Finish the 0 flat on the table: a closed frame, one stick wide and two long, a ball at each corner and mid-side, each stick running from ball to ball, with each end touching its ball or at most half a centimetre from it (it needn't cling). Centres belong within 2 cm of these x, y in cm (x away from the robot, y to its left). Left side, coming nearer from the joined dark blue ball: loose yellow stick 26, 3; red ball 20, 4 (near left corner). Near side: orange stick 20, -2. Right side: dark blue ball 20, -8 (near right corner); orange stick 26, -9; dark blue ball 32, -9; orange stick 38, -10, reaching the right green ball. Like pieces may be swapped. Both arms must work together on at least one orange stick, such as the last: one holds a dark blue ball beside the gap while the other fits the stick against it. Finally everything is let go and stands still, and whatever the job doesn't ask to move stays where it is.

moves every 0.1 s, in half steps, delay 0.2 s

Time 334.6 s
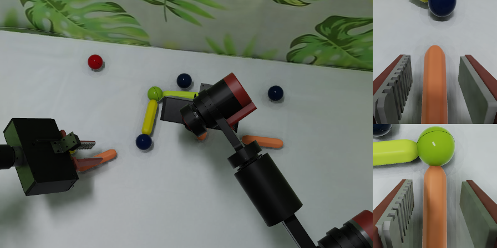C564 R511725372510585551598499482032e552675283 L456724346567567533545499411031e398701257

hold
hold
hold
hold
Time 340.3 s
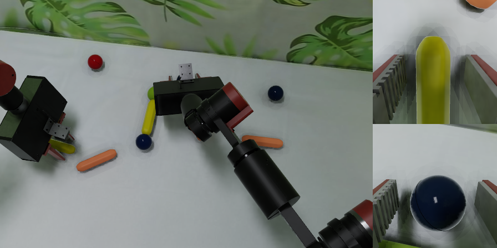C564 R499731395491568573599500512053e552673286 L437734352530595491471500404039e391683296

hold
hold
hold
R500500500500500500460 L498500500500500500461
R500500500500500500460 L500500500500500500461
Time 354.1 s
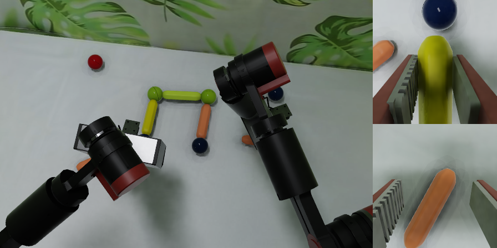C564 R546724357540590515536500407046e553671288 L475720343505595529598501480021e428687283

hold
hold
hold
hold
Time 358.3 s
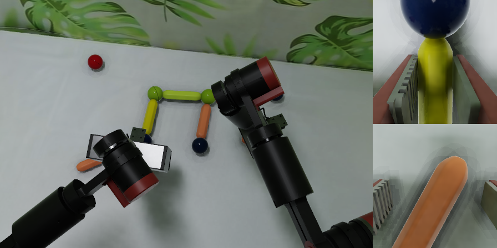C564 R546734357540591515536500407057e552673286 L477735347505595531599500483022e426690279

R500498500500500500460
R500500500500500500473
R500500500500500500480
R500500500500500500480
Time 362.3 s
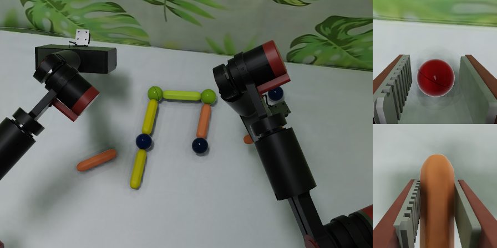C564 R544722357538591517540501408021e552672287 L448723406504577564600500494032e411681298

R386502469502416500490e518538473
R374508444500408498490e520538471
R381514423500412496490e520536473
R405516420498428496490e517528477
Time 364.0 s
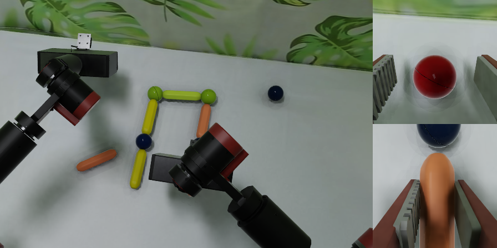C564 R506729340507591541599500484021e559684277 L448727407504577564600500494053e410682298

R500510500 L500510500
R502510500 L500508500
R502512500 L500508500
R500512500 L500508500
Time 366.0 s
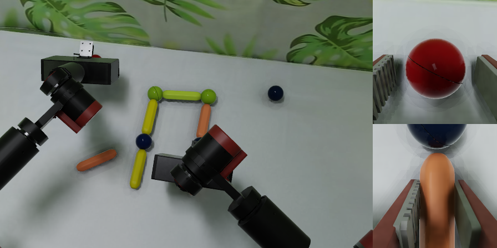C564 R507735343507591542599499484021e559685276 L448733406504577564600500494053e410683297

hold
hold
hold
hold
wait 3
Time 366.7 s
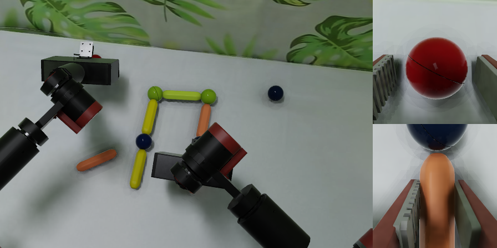C564 R507735343508591541599499484021e559685277 L448733406504577564600500494053e410683297

hold
hold
hold
hold
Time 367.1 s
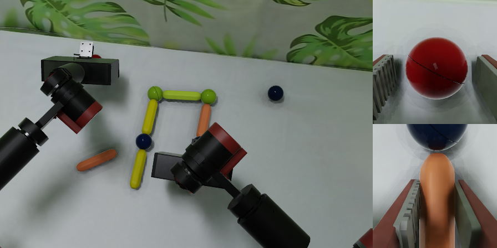C564 R507735343507591541599499484021e559685277 L448733406504577564600500494053e410683297

hold
hold
hold
hold
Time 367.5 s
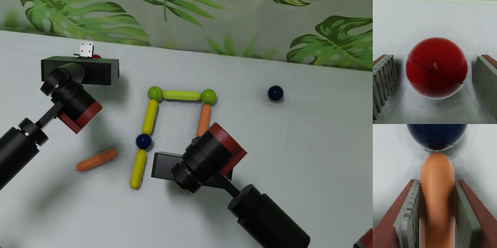C564 R507735343507591541599499484021e559685277 L448733406504577564600500494053e410683297

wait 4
R502500500500500500514 L500500500500500500460
R500500500500500500511 L498500500500500500460
R500500500500500500508 L500500500500500500460
L500500500500500500465
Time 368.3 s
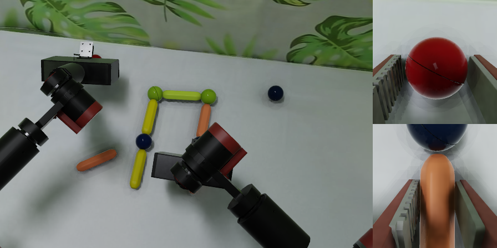C564 R506735343507591541599499484028e559685277 L448734406504577564600500494039e410683297

L500500500500500500466
L500500500500500500466
R500492498 L502490502
R498484498 L502482502
R498478500 L502476502
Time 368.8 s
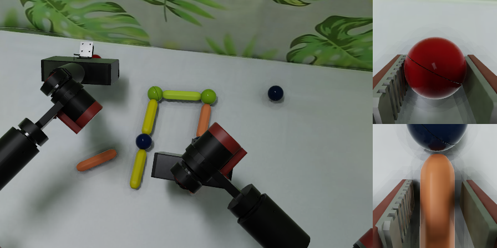C564 R506734343507591542599499484032e559685277 L448733406504577564600500494035e410683297

R500472500 L500474500
R500470500 L500472500
R500472500 L500474500
R500472500 L500474500
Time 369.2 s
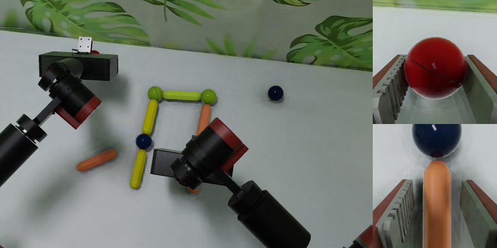C564 R506730343507591542599499484032e559683278 L448729406504577564600500494035e411682297

R500472498 L500474500
R500476500 L500478500
R500488500 L500488500
hold
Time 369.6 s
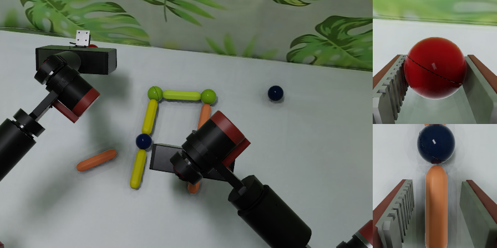C564 R506724343507591542599499484032e558682280 L448723407504577564600500494035e411681298

hold
hold
R522504529e512500507
R578510597502504500500e540496524
R648510665508510500500e569490542
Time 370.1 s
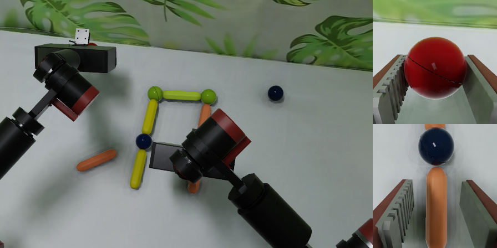C564 R506723343507591542599499484032e558682280 L448722407504577564600500494035e411681299

R696500690512512497500e585484547
R701492666512510497500e581480541
R643490605508508500500e556486527
R561494540504506500500e523492511
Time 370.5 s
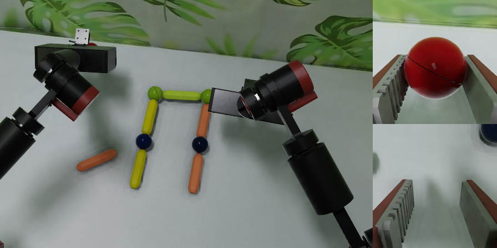C564 R538724376510588546598499480032e571679288 L448722406504577564600500494035e411681299

R510498507
hold
hold
hold
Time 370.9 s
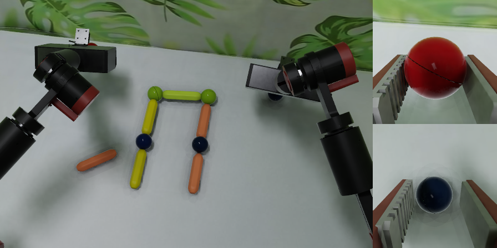C564 R551723385512587548597499476032e577678291 L448722406504577564600500494035e411681298

L505504490498502502490e502504496
L524510460494508506490e507514482
L545516421491518511490e514528465
L561522380487526513490e517540445
L567522350483532513490e520544433
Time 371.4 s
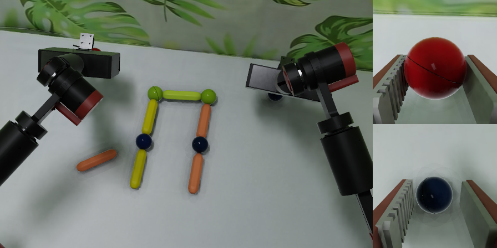C564 R551723385512587548597499476032e577678291 L452723401505578562599503489035e412683296

L567518326481534513490e525544422
L561508312479536509490e527542414
L548498309478536505490e527536410
L535490316478534503490e527528412
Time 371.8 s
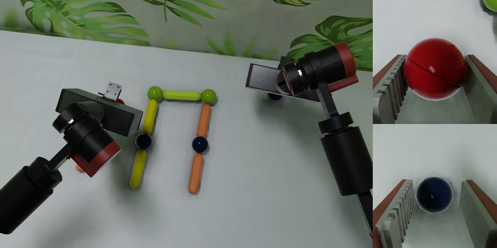C564 R551723385512587548597499476032e577678291 L466726368510586550593510464035e416691282

L522486332478532501490e525520418
L511484359482526497490e520514431
L504486396486518497490e513510445
L500492438492510498490e510504467
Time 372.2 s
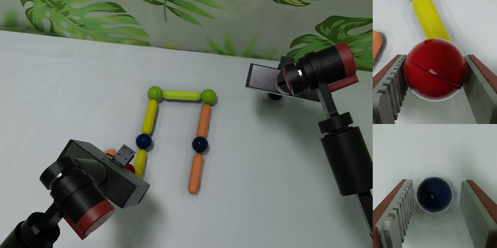C564 R551723385512587548597499476032e577678291 L472723331519593533581504441035e422696266

L501496476e503502488
L500500494
hold
hold
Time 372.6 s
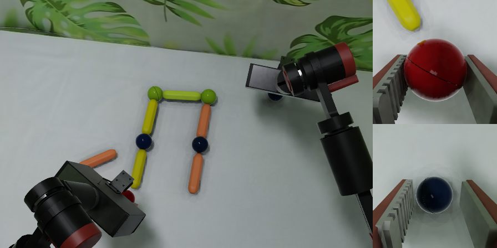C564 R551723385512587548597499476032e577678291 L473722320522594527577500436035e423698259

hold
R500508500500500500522 L500510504
R500516500500500500521 L500520508
R502518500500500500513 L501524510
R500516500 L500522508
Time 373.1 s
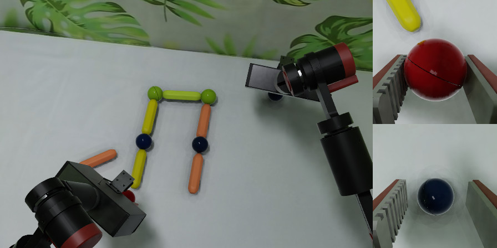C564 R551724386512587549597500476046e577678291 L473723321522594527577500436035e423698259

R500514500 L500518506e505500486
R500514500 L500516506e509500485
R500512500 L502516504
R500510498 L500514504
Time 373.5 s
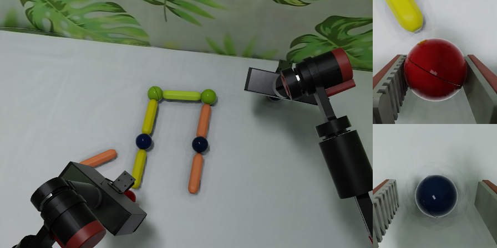C564 R551727386512587549597500477053e577679290 L473728322522594527577500436035e422698257

R500510498 L500512504
R500508500 L500510504
R500508500 L500510504
R500508500 L500508504
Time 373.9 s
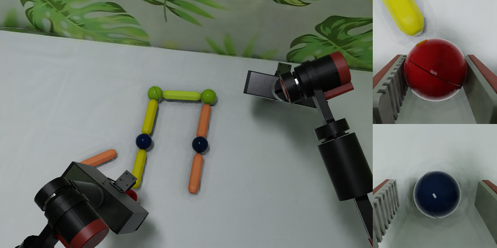C564 R551729385512587549597500477053e577679289 L473730323522594527577500436035e422698256

R500508500 L500508504
R500508500e490504493 L500508504
R500506500e488504493 L500508502e508498494
R498506498 L500506502e509498491
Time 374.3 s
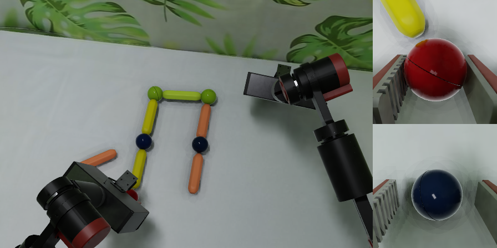C564 R551731385512587549597500476053e577679289 L473732324522594527577500436035e421699256

R500506500 L502504502
R500504500 L502504502
R500504500 L500502504
L500502506
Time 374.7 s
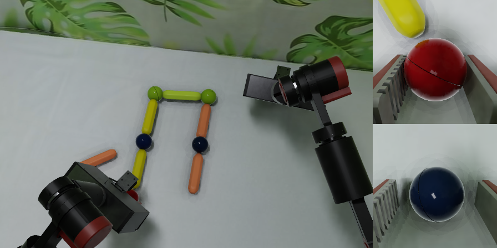C564 R551732385512587549597500476053e575680288 L473733324522594526577500436035e422698255

R500504500 L502500506
R500504500 L502500506
R500504500 L502500506
R498504500 L502500506
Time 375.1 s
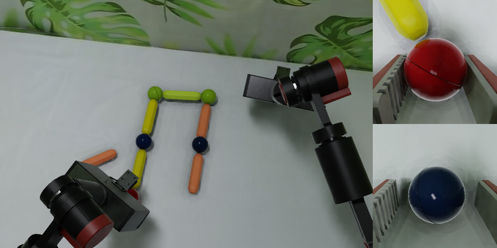C564 R551732385512587549597500476053e575680288 L473734325522594527577500436035e422698255

R498504500 L502500504
R500504498 L500500504
hold
hold
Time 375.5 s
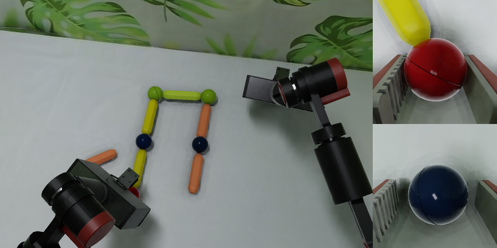C564 R551733385512587548597500476053e575680288 L473734326522594527577500436035e423698256

hold
hold
R500500500500500500460 L502500500500500500514
R500500500500500500460 L500500500500500500511
R500500502500500500460 L500500500500500500508
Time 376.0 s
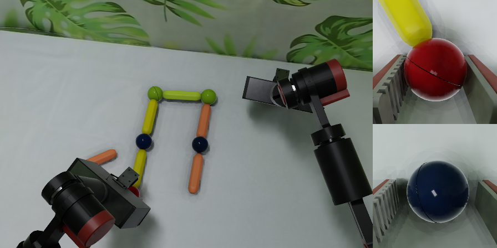C564 R550734385512587548597500476048e575680288 L473734326522594527577500436035e423698256

R500500500500500500466
R500498500500500500467
R500500500500500500467
R500492500 L500492500
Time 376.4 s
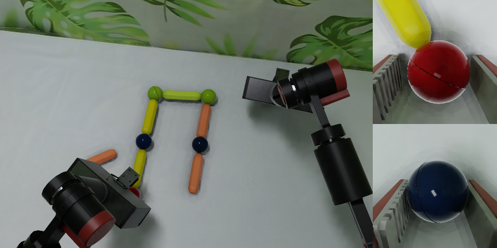C564 R550734385512587548597500477035e575680288 L473734326522594526577500436045e423698256

R498484500 L498486500
R498478502 L498478500
R500476502 L500472500
R500476500 L500470502
R500476500 L500472500
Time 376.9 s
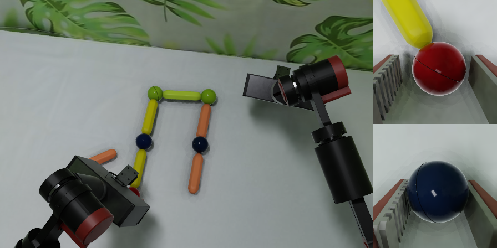C564 R550731385512587548597500476035e575680288 L473731326522594526577500436045e424698257

R498474500 L500472500
R498474500 L500472500
R500476500 L500472500
R500480500 L500478500
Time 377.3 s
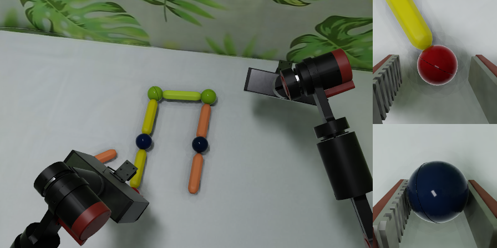C564 R551726385512587548597500476035e575679289 L473724326522594526577500436045e426696260

R500490500 L500488502
hold
hold
hold
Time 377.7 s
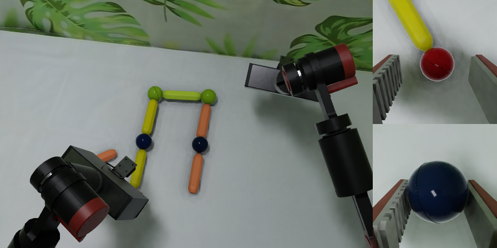C564 R551723385512587548597500476035e575678290 L473721326522594526577500436045e428695261

hold
L496506502498504498500e494502502
L487516511498512498500e481504509
L475524524498522496500e463508518
L464528534500530492500e447510525
L455520545503532488500e436510528
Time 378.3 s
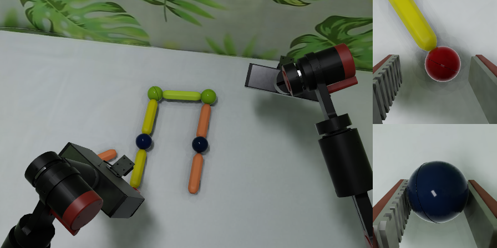C564 R551723385512587548597500476035e575678290 L472723328525594524572498431045e425696263

L449508555509530485500e432506530
L448494559513528483500e434502530
L451482557515522485500e442498528
L459476549513516487500e453496523
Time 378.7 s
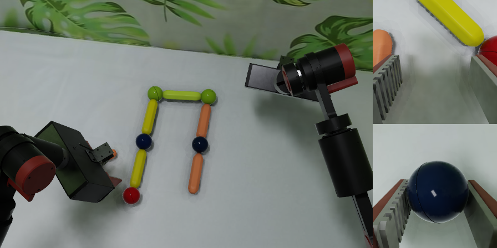C564 R551723385512587548597500476035e575678290 L464726336536591520556496417045e414697268

L476482530509510491500e471498514
L491492513504504496500e488500505
hold
hold
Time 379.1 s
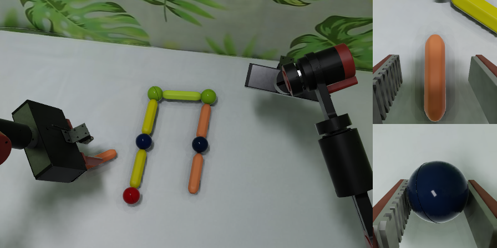C564 R551722385512587548597500476035e575678290 L455722346547585523544500410045e404697272

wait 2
L500510500500500500494
L500518498500500500494
L498520498
L498518500
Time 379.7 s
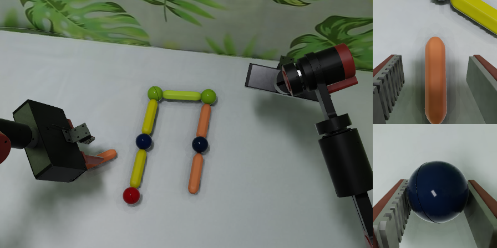C564 R551722385512587548597500476035e575678290 L456723346548585523543500410041e404697272

L500516500
L500516500
L500514500
L498512500
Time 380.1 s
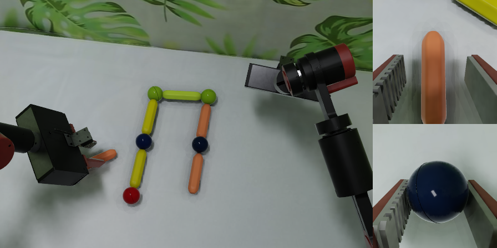C564 R551722385512587548597500476035e575678290 L456727346549584523543499410040e403698270

L498510500
L500510500
L500510500
L498508500
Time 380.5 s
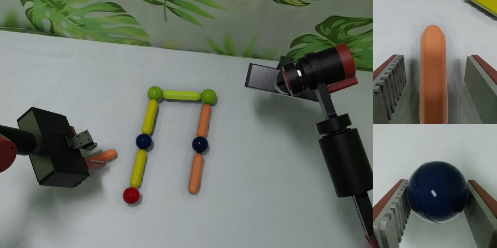C564 R551722385512587548597500476035e575678290 L456729346549584523543499410040e403698269

L498508500
L500504500
L500504500
L500506502
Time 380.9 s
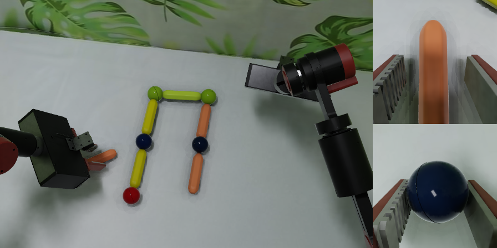C564 R551722385512587548597500476035e575678290 L456731346548584523543499410040e403698268

L500508500
L500508500
L500508500
L500508500
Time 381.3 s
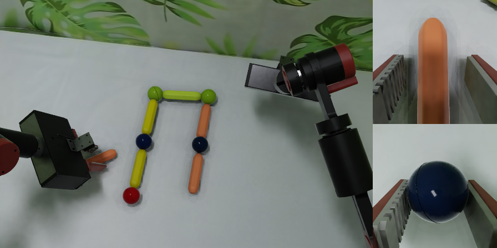C564 R551722385512587548597500476035e575678290 L456732346549584523543499410040e402699268

L498508500
L498506500
hold
hold
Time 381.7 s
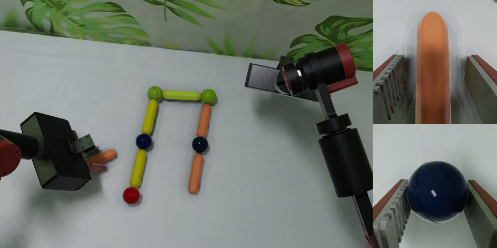C564 R551722385512587548597500476035e575678290 L456734346549584523543499410040e402699267

hold
hold
L500500500500498500460
L500500500500498500460
L500500500500500500470
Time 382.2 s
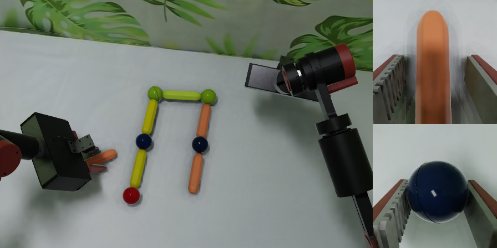C564 R551722385512587548597500476035e575678290 L455734346548585523543499410035e402699267

L500500502500500500479
L500500502500500500479
L500500500500500500479
L502490500
L504480500
L504474500
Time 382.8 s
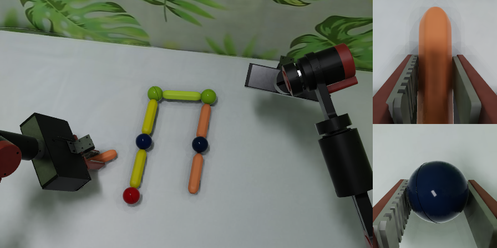C564 R551722385512587548597500476035e575678290 L455734346548585523544499410021e402699267

L502474500
L500472500
L502472500
L502472500
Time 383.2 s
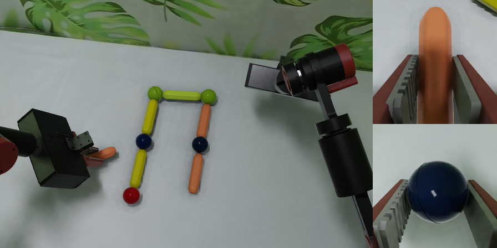C564 R551722385512587548597500476035e575678290 L456730346548585523544499410021e403698268

L500470500
L500478500
L500492500
hold
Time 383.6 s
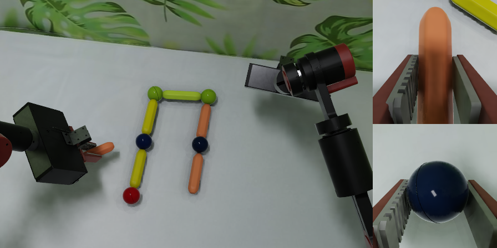C564 R551722385512587548597500476035e575678290 L455724346548585523544500410021e404697271

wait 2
R483502487496494500490e498500498
R443504451488478501490e494506492
R398506402480458499490e489516483
R367508354474440498490e484522475
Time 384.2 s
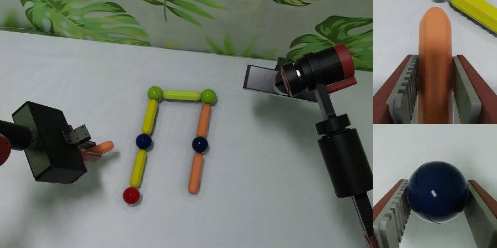C564 R549723384511587548597499478035e575678290 L455723346548585523544500410021e404697272

R361506316472428496490e482524469
R377504297470422494490e482524469
R406500301472424494490e482520471
R438498335480438493490e487516477
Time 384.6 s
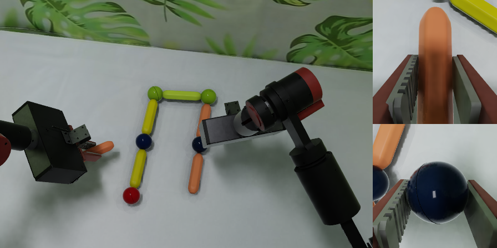C564 R521723350494595530596497527035e572682285 L455723346548585523544500410021e404697272

R468498396488462497490e493510484
R489500459496484498490e498504494
R500500492
hold
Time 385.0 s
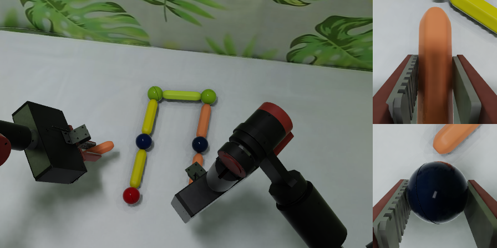C564 R509723321489598514579500561035e569685281 L455723346548585523544500410021e404697272

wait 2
L551506477498518500490e522498505
L656516422498558500490e567490510
L719510376500586500490e599480512
L674496391502572498490e585478509
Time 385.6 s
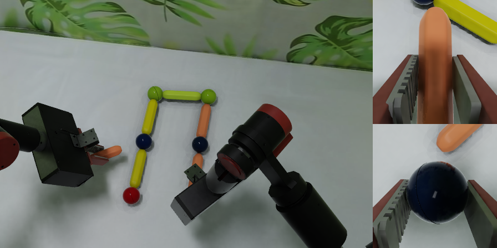C564 R508723321489598514578500562035e569685281 L465724341550585516532499405021e408697272

L575492451502532498490e538488504
L513498491
hold
hold
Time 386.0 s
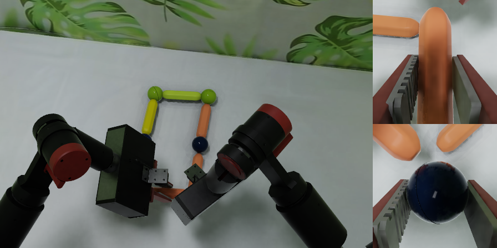C564 R508723321489598514578500562035e569685280 L493724324554584496493500400021e421694274

hold
R500512502 L500512500
R500524502 L500522500
R500528504 L498526500
R500528502 L498526500
R500528502 L498526500
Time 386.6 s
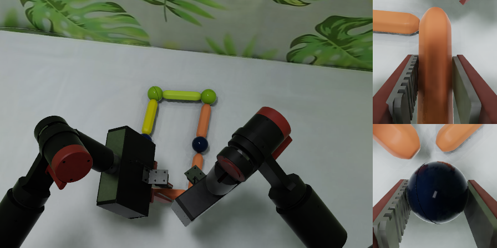C564 R509725321489598514578500562035e569686280 L493726325553584496494500400021e421694273

R500524502 L500522500
R500518502 L500520500
R500516504 L500520500
R500516504 L500520500
